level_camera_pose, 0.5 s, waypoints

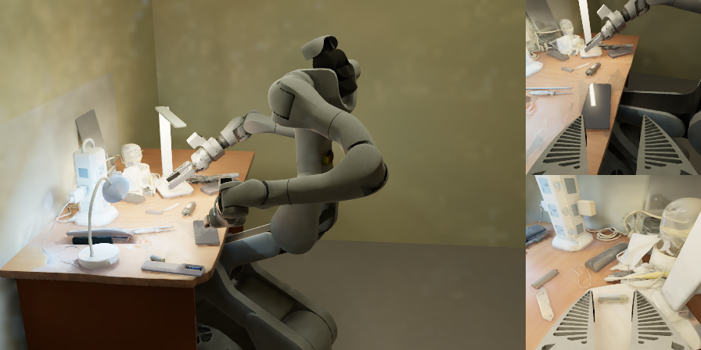R -355 770 2030, -79 58 -22, -27 0 96, 67. L -121 726 1558, -14 58 81, 98 0 17, 93. Base. Camera 818, 0 34 94, 100 0 0
R411693758421558478473500596067 L470682639486558581598500517093 B500500500

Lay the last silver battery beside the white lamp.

R410693758421558478473500596056 L470682639486557581598500518094
